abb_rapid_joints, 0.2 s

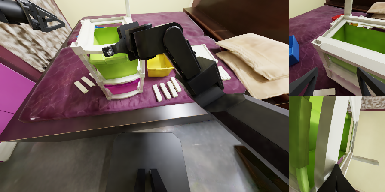R joints -54 2 44 -106 7 59 62, 582 109 408, 76 52 -38, 32 21 92, 0. L joints 75 -64 -62 63 82 -46 -34, 680 404 450, 69 -59 -42, -67 -74 -7, 69. Torso joints 168. Base. Camera 220 26 590, 50 0 -87, 0 -100 0
T_ROB_R: MoveAbsJ [-54.3,2.3,44.4,-105.7,6.5,58.7,61.6], vmax, fine, tool0;
T_ROB_R: g_MoveTo 0.0;
T_ROB_L: MoveAbsJ [74.6,-64.1,-62.2,63.2,81.7,-45.6,-34.4], vmax, fine, tool0;
T_ROB_L: g_MoveTo 69.4;
Set_torso [168.2];
Set_base [0.0,0.0,0.0];

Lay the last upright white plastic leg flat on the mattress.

T_ROB_R: MoveAbsJ [-53.0,2.7,45.2,-104.6,5.8,59.4,62.4], vmax, fine, tool0;
T_ROB_L: MoveAbsJ [75.2,-63.5,-62.2,70.0,87.7,-30.6,-38.4], vmax, fine, tool0;
T_ROB_L: g_MoveTo 69.6;
